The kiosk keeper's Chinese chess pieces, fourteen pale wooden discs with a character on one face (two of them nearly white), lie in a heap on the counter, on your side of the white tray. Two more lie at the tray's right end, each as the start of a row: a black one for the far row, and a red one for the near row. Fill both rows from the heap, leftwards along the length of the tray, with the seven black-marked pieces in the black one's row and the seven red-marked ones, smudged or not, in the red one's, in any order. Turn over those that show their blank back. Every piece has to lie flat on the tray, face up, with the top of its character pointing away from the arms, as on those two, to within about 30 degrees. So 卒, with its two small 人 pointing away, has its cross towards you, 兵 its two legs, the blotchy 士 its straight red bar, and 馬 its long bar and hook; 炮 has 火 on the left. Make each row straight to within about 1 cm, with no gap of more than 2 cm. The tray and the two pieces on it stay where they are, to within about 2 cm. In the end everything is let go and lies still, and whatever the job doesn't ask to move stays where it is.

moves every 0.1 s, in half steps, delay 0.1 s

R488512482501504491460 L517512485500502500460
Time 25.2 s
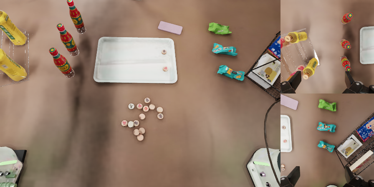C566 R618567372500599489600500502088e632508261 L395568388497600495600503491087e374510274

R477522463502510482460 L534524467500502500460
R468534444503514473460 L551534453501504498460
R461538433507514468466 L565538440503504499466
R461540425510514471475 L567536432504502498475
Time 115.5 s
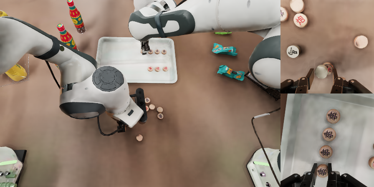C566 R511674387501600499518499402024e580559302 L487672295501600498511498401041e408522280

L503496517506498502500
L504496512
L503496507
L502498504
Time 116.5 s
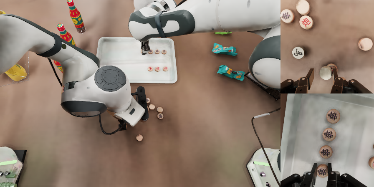C566 R511674387501600499518499402024e580559302 L488671297500600501512501401041e409522279

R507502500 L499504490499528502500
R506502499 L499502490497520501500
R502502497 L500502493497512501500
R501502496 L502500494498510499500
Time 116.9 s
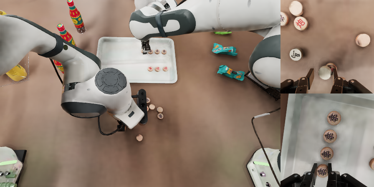C566 R512674388501600499517499402024e580559302 L488672296500600501503501400041e409522279

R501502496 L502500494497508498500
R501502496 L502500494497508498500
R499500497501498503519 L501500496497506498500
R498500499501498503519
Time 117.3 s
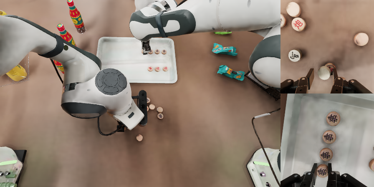C566 R512674387501600499517498402024e580559302 L488672296500600501500501400041e409522280

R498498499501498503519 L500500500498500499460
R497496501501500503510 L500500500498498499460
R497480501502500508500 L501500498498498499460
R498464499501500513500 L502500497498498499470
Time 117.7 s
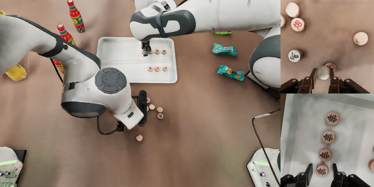C566 R512674387501600499518499402042e581558302 L488672296500600501499501400028e408522280

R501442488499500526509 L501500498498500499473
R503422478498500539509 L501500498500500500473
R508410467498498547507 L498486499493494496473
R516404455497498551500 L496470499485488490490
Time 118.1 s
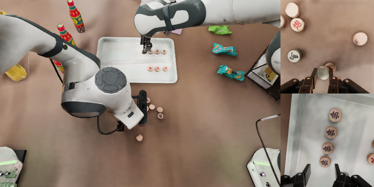C566 R510665387484599500519503402051e587549301 L488672295500600499500499400026e407522281

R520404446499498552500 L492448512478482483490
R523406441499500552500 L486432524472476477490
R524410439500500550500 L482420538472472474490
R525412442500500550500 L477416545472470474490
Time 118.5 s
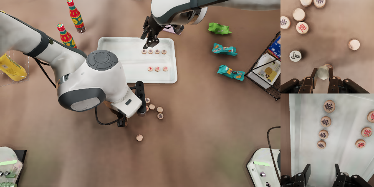C566 R510651381456590499519508402051e600535299 L490664297512598483511481402026e401520283

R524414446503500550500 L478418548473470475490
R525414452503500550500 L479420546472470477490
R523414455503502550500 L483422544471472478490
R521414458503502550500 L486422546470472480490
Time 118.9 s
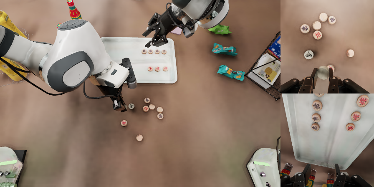C566 R511639374436577498518513402051e611526295 L489654304529591472522465409026e391517284

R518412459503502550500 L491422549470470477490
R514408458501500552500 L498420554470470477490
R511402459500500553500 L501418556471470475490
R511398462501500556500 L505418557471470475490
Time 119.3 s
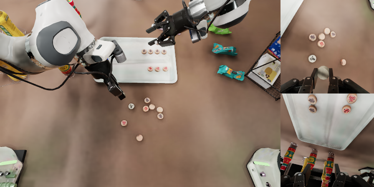C566 R514625367417555500513519403051e620519289 L489642314549579464532445423026e384514284

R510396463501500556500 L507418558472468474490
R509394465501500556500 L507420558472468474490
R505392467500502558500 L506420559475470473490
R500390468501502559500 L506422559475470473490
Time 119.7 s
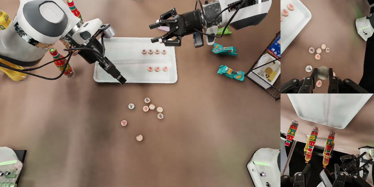C566 R515612360405530498509523403051e625516284 L490631325567565464535430438026e380514284

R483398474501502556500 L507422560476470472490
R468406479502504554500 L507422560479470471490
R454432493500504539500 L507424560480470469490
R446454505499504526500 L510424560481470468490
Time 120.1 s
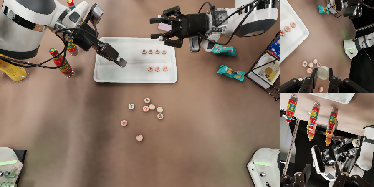C566 R512601353400507499503526404051e626514282 L492620336582548470531417453026e377514285

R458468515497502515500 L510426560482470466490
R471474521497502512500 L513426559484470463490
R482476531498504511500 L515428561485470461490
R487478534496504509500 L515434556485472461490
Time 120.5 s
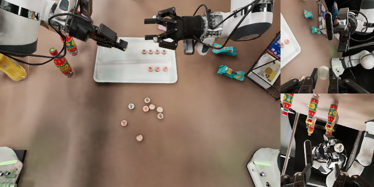C566 R508600351400504498503527404051e625515282 L493610345593532481523410464026e375514285

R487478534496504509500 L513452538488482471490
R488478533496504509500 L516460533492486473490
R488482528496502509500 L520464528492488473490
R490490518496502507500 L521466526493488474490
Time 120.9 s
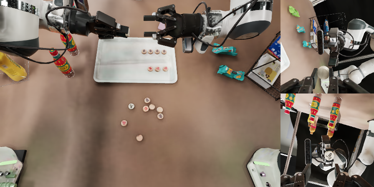C566 R507598354400502499501527404051e626515283 L495603352598516492513406470026e373515287

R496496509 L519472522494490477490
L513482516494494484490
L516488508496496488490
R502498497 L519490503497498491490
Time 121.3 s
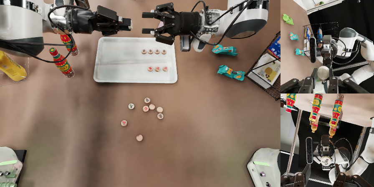C566 R506598356400499500500525403051e626516286 L497599356600506498505404472026e371516290

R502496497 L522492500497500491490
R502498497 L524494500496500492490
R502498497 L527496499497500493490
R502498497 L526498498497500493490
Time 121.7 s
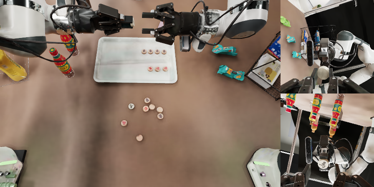C566 R506598356400499500500525403051e626516286 L499597357600501501502404473026e370518293

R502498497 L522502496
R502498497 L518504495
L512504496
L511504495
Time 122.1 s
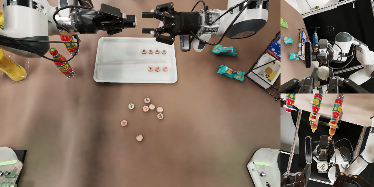C566 R506597356400499500500525403051e626516285 L501597357600499501500404473026e370519295

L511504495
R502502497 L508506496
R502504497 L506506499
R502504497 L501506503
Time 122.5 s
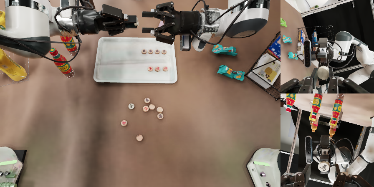C566 R506597356400499500500525403051e626516285 L502597356600499500499404474026e370519295

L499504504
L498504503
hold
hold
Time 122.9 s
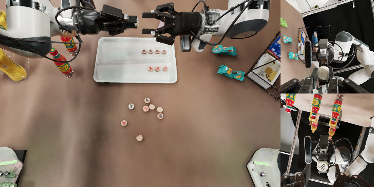C566 R506597355400500500500525403051e625516285 L502598357600499500499404474026e371519295

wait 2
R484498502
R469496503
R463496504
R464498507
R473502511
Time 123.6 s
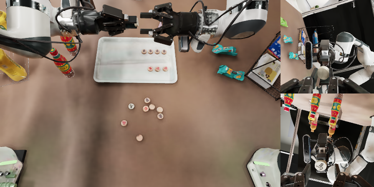C566 R504596354400499500500525403051e625516284 L502598357600499500499404474026e371519295

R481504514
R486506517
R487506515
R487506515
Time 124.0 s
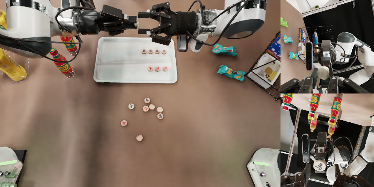C566 R503596354400499499500525403051e624516284 L502598357600499500499404474026e371519295

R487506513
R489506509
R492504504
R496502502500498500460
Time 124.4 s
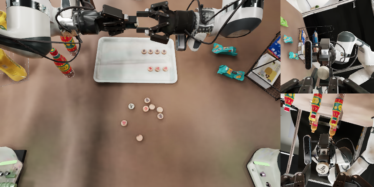C566 R501597356400500500500525403051e624517286 L502598357600499500499403474026e371519295

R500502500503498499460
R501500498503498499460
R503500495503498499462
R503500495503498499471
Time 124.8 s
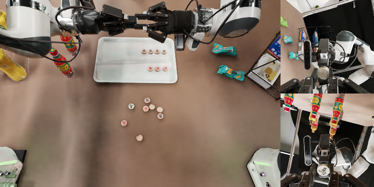C566 R501597356400499500500524403026e624517287 L502598357600500501500403474026e371519295

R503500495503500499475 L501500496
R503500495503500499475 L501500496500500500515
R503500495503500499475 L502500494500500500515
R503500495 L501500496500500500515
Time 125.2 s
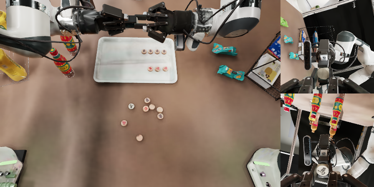C566 R501597356400499500500525403026e624517287 L502598357600500500500403474032e371519295

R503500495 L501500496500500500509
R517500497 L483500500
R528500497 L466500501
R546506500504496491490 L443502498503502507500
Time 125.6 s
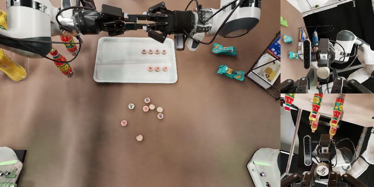C566 R501597356400500500499526403026e625517287 L502598357600500500500403474041e371519295

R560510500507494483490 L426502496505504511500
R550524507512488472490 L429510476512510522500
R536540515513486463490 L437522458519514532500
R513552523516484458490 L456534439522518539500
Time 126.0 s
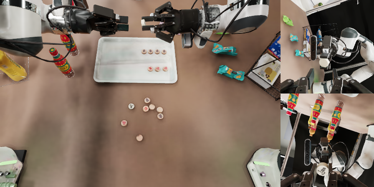C566 R508602357401512495508533406026e626517286 L493601356600509497507405470041e371516289

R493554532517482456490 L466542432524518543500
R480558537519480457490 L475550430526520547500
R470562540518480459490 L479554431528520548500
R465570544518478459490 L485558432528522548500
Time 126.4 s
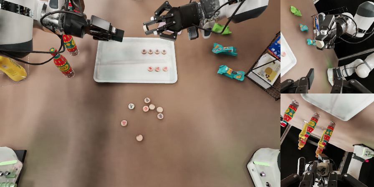C566 R509610360407536488527541413026e624518287 L491607346595530488522413456041e376512279

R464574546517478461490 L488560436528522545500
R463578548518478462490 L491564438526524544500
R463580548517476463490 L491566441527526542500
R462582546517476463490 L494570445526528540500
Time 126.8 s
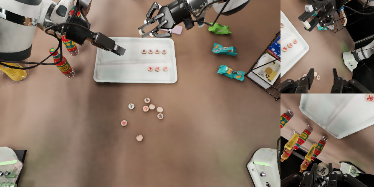C566 R506618364418555483545544422026e620522293 L490615338585550482532425443041e381510272

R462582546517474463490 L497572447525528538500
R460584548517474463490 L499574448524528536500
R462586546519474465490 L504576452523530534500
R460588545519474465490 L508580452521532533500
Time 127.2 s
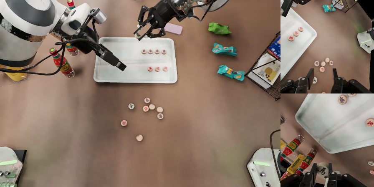C566 R502629370433572480564542436026e613528299 L490625330569570480537442427041e383510271

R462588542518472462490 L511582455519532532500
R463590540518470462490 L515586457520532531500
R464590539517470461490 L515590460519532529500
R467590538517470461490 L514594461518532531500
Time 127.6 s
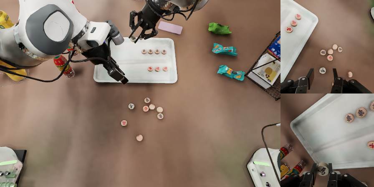C566 R497639375450585482580537453026e603537303 L491635324550584481533461414041e385512276

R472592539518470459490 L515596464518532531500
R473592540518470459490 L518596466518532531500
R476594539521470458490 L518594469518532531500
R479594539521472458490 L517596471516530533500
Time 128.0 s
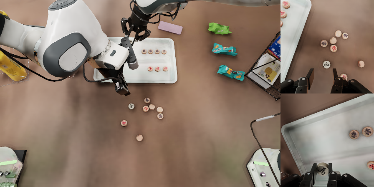C566 R493650380469594487592526471026e592549306 L493647318531594486523478405041e391515282

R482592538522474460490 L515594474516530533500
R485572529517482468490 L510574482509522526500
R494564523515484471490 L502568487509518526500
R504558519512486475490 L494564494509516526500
